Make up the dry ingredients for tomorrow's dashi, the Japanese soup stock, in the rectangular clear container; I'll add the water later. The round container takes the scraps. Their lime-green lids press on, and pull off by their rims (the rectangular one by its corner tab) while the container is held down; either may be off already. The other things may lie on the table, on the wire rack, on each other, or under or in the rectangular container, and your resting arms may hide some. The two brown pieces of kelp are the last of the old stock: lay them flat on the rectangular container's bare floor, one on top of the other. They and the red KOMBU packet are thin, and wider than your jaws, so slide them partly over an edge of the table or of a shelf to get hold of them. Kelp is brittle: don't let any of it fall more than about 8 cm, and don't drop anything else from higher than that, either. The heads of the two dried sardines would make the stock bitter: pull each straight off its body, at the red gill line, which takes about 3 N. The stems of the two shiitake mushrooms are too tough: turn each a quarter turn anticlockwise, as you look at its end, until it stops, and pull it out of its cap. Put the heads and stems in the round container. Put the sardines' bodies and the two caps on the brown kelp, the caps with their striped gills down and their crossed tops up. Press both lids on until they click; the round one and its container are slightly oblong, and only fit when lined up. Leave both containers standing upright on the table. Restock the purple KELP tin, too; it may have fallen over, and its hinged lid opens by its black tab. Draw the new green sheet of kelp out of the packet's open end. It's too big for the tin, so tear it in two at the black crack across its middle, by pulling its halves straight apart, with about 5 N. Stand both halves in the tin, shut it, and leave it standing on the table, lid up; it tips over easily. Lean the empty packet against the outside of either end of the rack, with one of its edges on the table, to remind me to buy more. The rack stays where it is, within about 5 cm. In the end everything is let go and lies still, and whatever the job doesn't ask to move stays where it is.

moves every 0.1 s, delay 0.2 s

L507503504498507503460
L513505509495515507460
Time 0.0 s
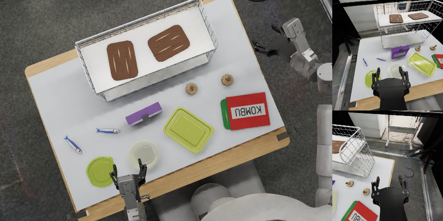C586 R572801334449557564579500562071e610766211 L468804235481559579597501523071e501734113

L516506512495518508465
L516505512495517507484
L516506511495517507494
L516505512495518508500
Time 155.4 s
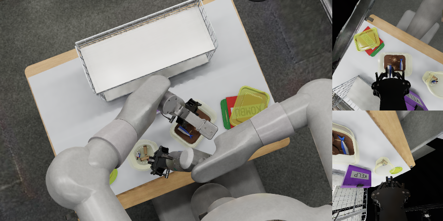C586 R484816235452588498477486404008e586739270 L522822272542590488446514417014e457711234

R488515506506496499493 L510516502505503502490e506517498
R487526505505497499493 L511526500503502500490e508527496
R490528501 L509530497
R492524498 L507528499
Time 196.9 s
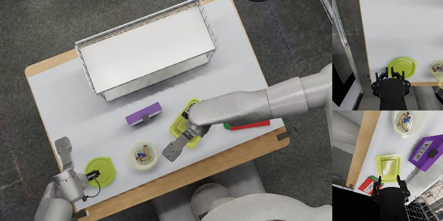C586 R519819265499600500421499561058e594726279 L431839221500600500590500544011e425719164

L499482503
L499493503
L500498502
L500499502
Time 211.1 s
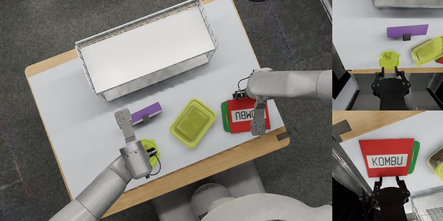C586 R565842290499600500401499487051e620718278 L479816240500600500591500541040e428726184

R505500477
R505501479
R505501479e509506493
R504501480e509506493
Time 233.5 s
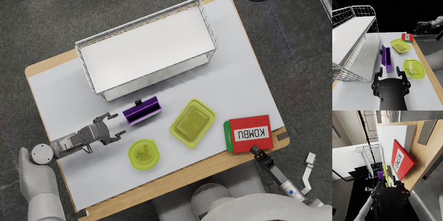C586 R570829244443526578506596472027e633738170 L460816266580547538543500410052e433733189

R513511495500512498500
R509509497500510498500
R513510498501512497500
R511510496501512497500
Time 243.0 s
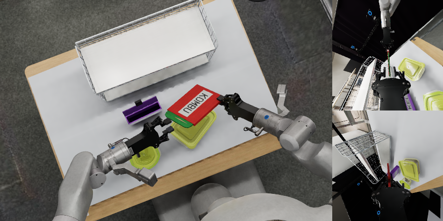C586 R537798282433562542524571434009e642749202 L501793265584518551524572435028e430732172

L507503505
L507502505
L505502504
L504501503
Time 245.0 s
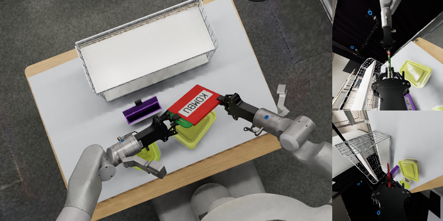C586 R537798282433562542524571434009e642749202 L507795269585517550525572435013e433736177

L500500500499500500495
L500500500500500500495
hold
hold
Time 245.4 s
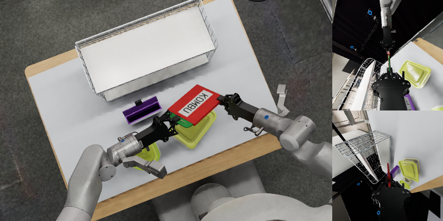C586 R537798282433562542524571434009e642749202 L508795269585517550525571434004e433736177

hold
L499500500500500500508
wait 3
R502501501 L498499498
R504502503 L496498497
R506504505 L493497495
R507504506e496502494 L493497494
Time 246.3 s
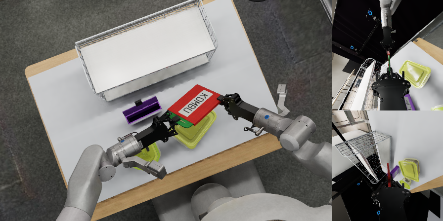C586 R537798282433562542524571434009e642749202 L507795268585517550525571434004e433736176

R508504507e494503492 L492496493
R509504507 L492496493
R509504507 L492495492
R508504507 L492495492
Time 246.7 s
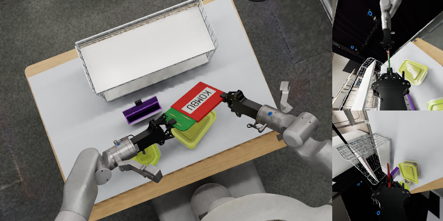C586 R540799285433562541525571434008e641749200 L504793266585517550524572434004e431734174

R509504508e493504495 L491496493
R509504508e491505493 L492496493
R508504508 L492495493
R508504507 L492495492
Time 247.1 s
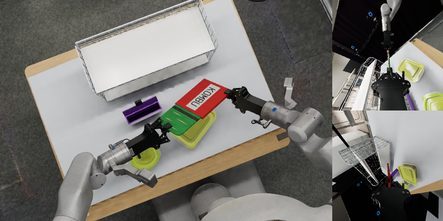C586 R543801287433562541525571434008e640750200 L501792263585517550524571434004e430732172

R508503508 L492495493
R509503509e492505497 L492495493
R508502509e489507495 L492496493
R506502508 L493497494
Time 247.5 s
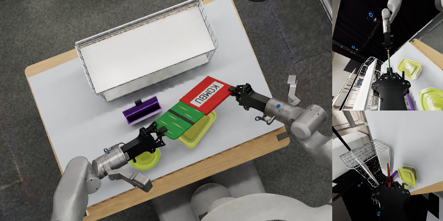C586 R546803290433562541525571434008e639750199 L498791260585517550524571434004e429729169

R504501506 L495497495
R502500504 L498498497
R502500504e491505496 L498498497
R503500505e489506495 L497497496
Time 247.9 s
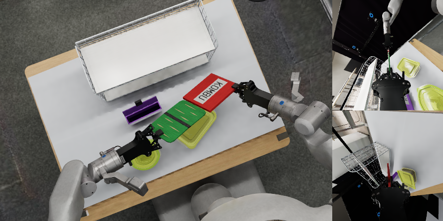C586 R549804292433562541525571434008e637752198 L495789258585517550524571434004e428727167

R503500506 L496497496
R503500505 L497498496
R501500503 L498498497
R500499502e496503499
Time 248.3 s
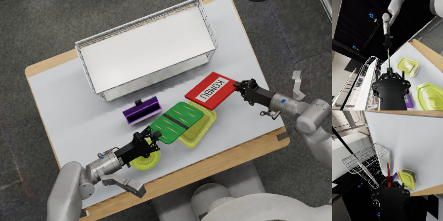C586 R551805294433562541525571434008e634753197 L494788257585517550524571434004e427726166

R500498502e496503499
R499499502
hold
hold
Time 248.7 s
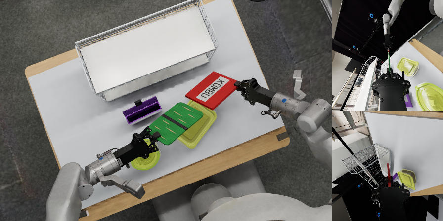C586 R551805294433562541525571434008e634754196 L493788256585517550525571434004e427726166

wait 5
R511495506506498495490 L500500500500500500490
R522490513512496489492
R527487515514496487492
R526487515514496487492
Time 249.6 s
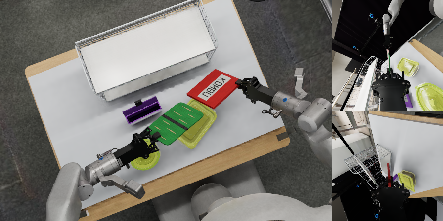C586 R553803296435562544529573439008e635753197 L493788256585517550525571434004e427725166

R524489514514496487492
R523490514514497487492
R519492512513497487492e507493499
R515493512513496487492
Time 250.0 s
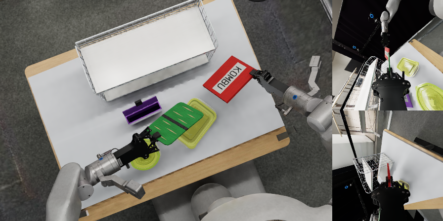C586 R564798303445563554547577457008e640749198 L493788256585517550525571434004e427725166

R510495512514496488492
R507497511514496488492
R503500510513496487492
R501501510513497487492
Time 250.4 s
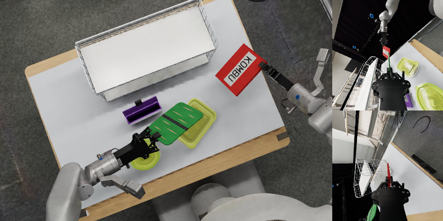C586 R569796309453561564561575474008e643747198 L493788256585517550525571434004e427725166

R497500511513497488492
R496501511513496488492
R496500512514496488492
R497501512514496488492
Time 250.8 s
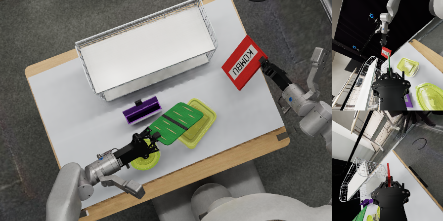C586 R570796314462555574577563493008e644747201 L493788256585517550525571434004e427725166

R496501511513496488492
R497501511513497488492e493507506
R496501512514497488492e492508505
R495502511514497488492
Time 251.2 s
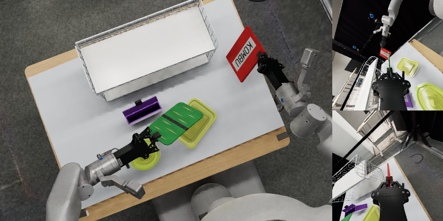C586 R569796318467545583588547510008e643748205 L493788256585517550525571434004e427725166

R493502509513496488492
R491503508513496488492
R488505506514497488492
R485507504514497488492
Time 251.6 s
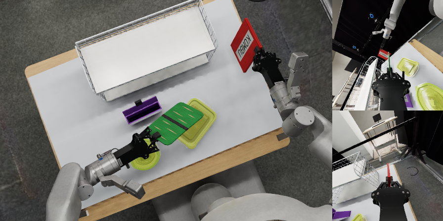C586 R566797322469533589594526523008e640751207 L493788256585517550525571434004e427725166

R481509501513497488492
R479510500513497488492
R475511498513497489492
R473512497513497489492
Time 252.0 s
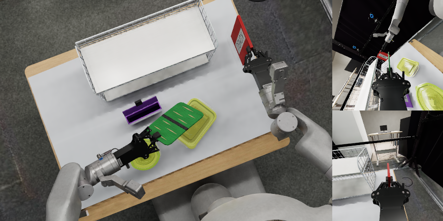C586 R560800323470520593595502531008e634756211 L493788256585517550525571434004e427725166

R474511496512497490492
R477510497511497491492e475512504 Le498497504
R481510498508498493492e478510503 Le498496504
R484510497506499495492
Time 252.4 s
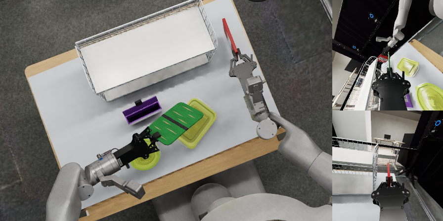C586 R551804322468508594593482533008e626760214 L493788256585517550525571434004e427725166

R483512496504499497492
R483517495
R485514496
R489510497
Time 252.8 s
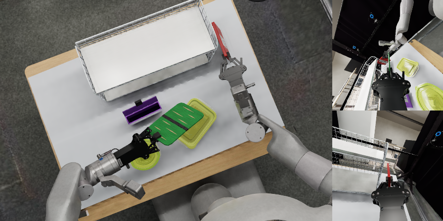C586 R543810320465502594589471534008e617764215 L493788256585517550525571434004e427725167

R494504499501500500516
R498501500501500500516
R500499501500501500513
hold
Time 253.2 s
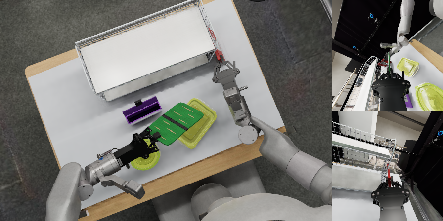C586 R539814318465502594589470534015e613765216 L493788256585517550525571434004e427725167

hold
hold
hold
R504500492
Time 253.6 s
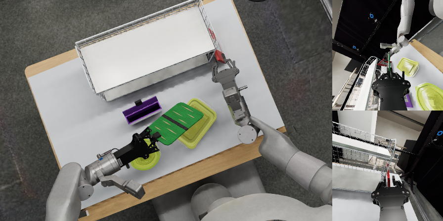C586 R539813319466502594589470533023e613765216 L493788256585517550525571434004e427725167

R507500485
R508502480
R508501480
R505501487
R504496492
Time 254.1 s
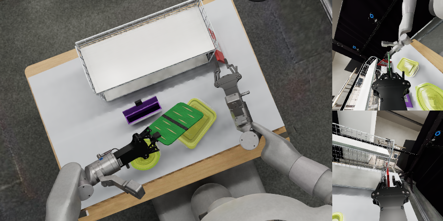C586 R541813313466502594590471533023e615764213 L493788256585517550525571434004e427725167

R503491493
R503492493
R503494494
R503495495
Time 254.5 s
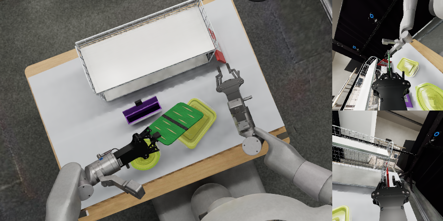C586 R542811310466502594590471533023e618763210 L493788256585517550525571434004e427725167

R503496496
R503496496
R503495496
R503495496
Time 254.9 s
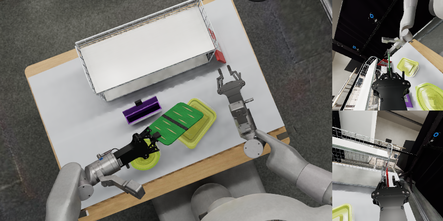C586 R542808308466502594590471533023e620763208 L493788256585517550525571434004e427725167

R503498498
R502500500
R502500500
hold
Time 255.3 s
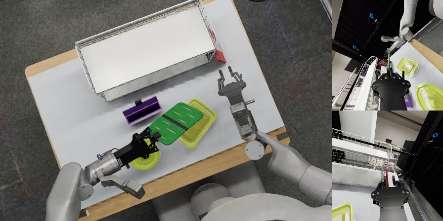C586 R543807307466502594590471533023e621762207 L493788256585517550525571434004e427725167

hold
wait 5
R498496493499492503500 L503494504492502499497
R496492485498485507500 L505489507485503498497
R498491481497482507500 L505484509484504497497
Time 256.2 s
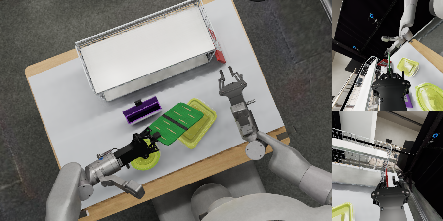C586 R543807307466502594590470533023e622762207 L493788256585517550525571434004e427725167

R497491480496482506500 L506484508483505497497
R498490481497482506500 L506484509484505497497
R497490481497482507500 L507483509484505497497
R497490481497482506500 L507484509483504497497
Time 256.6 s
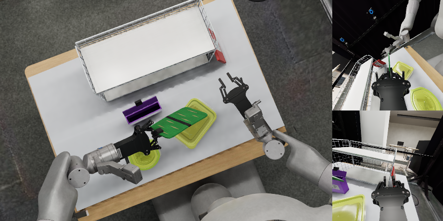C586 R541802299442501581580483557023e634755210 L495783259588525539524548416004e424720172

R497490481498482506500 L507484509483504497497
R497489482498482507500 L507484509484505497497
R497490484497482506500 L506484510484505497497
R497489484498482506500 L506484510483504497497e504503519
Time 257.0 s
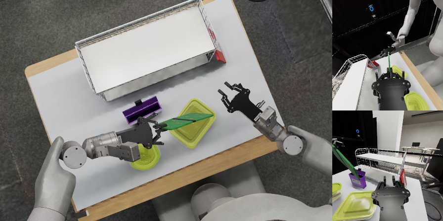C586 R539798292425497566566493575023e642750215 L498777262591529528521526406004e424717178

R497489484498483507500e505493514 L506484510483504497497e504503519
R497490484498483507500e502496513 L507483510484504496497
R497489484498483507500 L507484510483504497497
R497489485498483506500 L504490507491502498497
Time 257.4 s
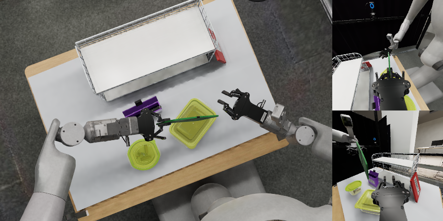C586 R538793283409490541541504591023e646746223 L500770266594531513515497401004e425718186

R497489485498482506500 L501496503
R497489487498484506500
R497491490499487505500e493505505
R498493491499489504500e493507501
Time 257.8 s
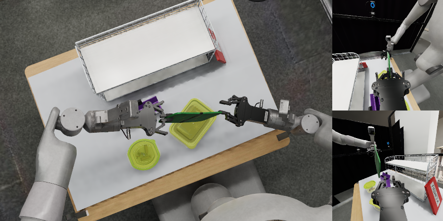C586 R537789275403482517515511598023e645745229 L502767268595530507512486402004e426717192

R498495497499495503500 Le499494504
R498497498499496502500 Le499493505
R498496496499495503500
R498496496499495503500
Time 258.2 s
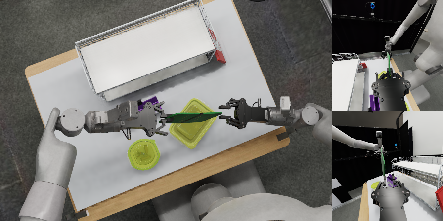C586 R536787271403478505502513599023e643746230 L502767267596529507512485402004e426717192

R497496495499495503500
R498496496499495502500
R498497496499495502500
R498497497500496502500
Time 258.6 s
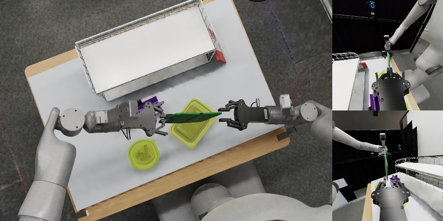C586 R536785269403474497493515599023e642747232 L502767268595529507512485402004e426715192

R498499499 Le500495504
Le500495504
hold
hold
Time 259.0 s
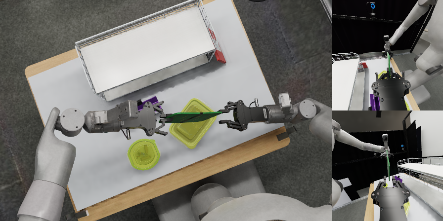C586 R536784268404473493489515598023e641748233 L502767268595529507512485402004e426715193

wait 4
R492498500
R485496500
R487496499500499501500
R490496499
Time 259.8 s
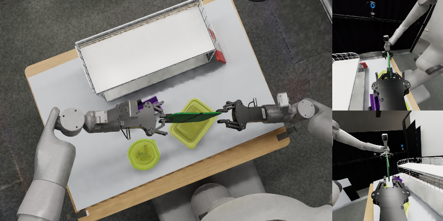C586 R533784268404473493489515598023e640748233 L502767268595529507512485402004e426714193

R490498500501499501500
R491497500
R492498500
R494499500
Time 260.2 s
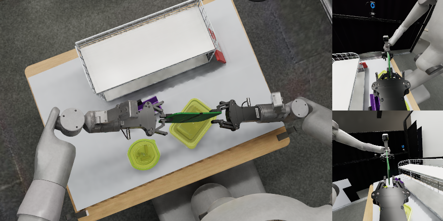C586 R529783268405471492488514598023e638750234 L502767268595529507512485402004e426714193

R493498499
R493497499e498499506
R493497499e499499506
R497498500501500500477
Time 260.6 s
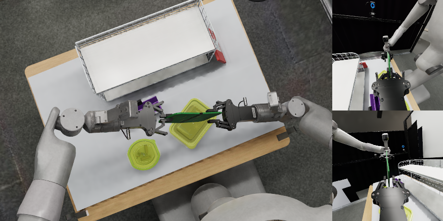C586 R526783268405471492488514598023e637750234 L502767268595529507512485402004e426714193

R499499500501500500477
R500500500500500500488
hold
hold
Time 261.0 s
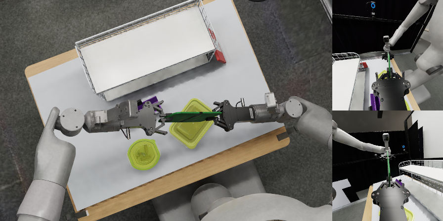C586 R525782267405471492487514598004e636750235 L501767268595529508512486402004e426714193

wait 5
R503501501 L498499500
R505503501 L496498500
R506504502 L495497500
R506505502 L493497500
R507504501 L493497500
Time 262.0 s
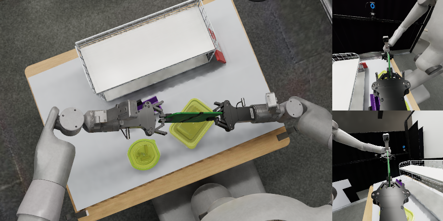C586 R526782267405471491487514598004e636750235 L501766268595529507511485402004e426714193

R506503497 L493497503
R503502497 L495498503
R501501497 L497499503e499494502
R501500497 L498500503e499495502
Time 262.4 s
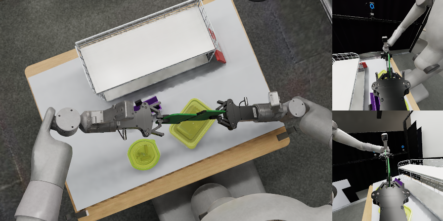C586 R528783268405471493488514598004e637750235 L499765267595529506511485402004e425713193

R501500497 L498501502
R501500497 L499500502
R500500497 L499500503
R500500497 L499500503
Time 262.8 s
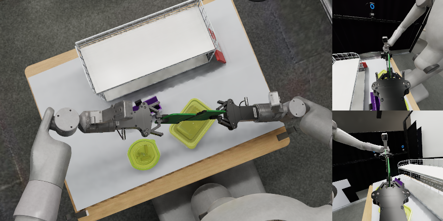C586 R528784268405471492488514598004e637750235 L499765267595529506511485402004e425712193

R500500498 L499501502
R500500498 L499501502
R500500498 L499500502
R500500498 L499500502
R500500498 L499501503
L498501503
L498501503
L499501502
L499500502
L499500502
R509504506499505494497 L496508503499497508497
R519507512498509487497 L492516505499496516497
R526509513498511484497 L490517505500495519497
R527509513498511484497 L491517505500495518497
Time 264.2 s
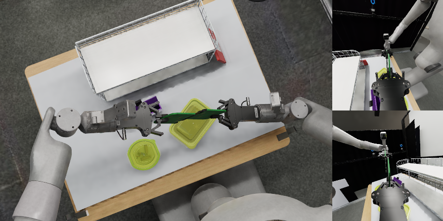C586 R530785270403476497494515599004e640747235 L498768268593537508514485402004e424711192

R526509512497510484497 L491517505499495518497
R526509512498511483497 L490517505499495518497
R525509512498511483497 L490516505500496518497
R525509511497510484497 L490517505500495519497
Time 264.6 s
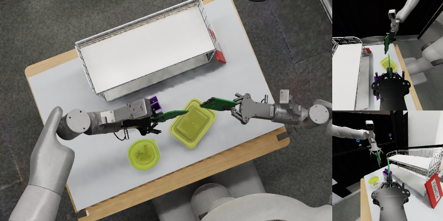C586 R540788277401500515514517597004e652734234 L494776269579561512524489404004e423706191

R525509512497510484497 L492517505500495519497
R525509512498511484497 L493516504500496518497
R525508511498511484497 L492516504500496518497
R525508511498510484497 L491517504499496518497
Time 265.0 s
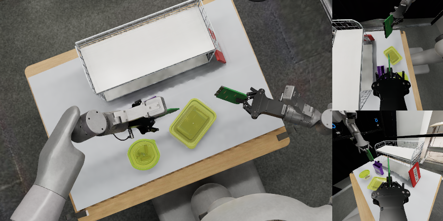C586 R550792283408523531535515593004e659719235 L490784271558580516533495406004e423702192

R525508512498510484497 L492517504499496518497e506505515
R523507512498510485497 L493516505500497518497e506507516
R514504506498506491497 L498510503500498510497
R511503506499505492497 L498508503500498508497
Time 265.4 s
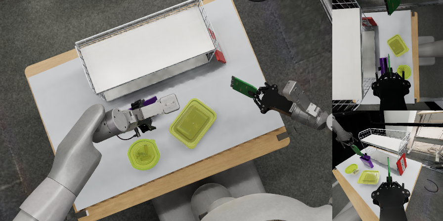C586 R560796289422544544552507585004e662708238 L486791272533593517539503408004e425702198

R514505508499507491497 L494510504500497510497
R512503507499506492497 L497509503500499510497
R510502506499504493497 L497508502501499508497
R505500504499502497497 L497507502501498507497
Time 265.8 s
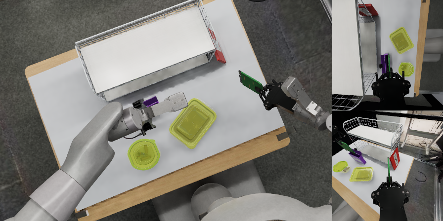C586 R566798292432554550560502580004e662703240 L484795273519597517541508409004e427703203

R501499502 L496507502500498507497
L497506502500499506497
L496506503500499506497
L495506502500498506497
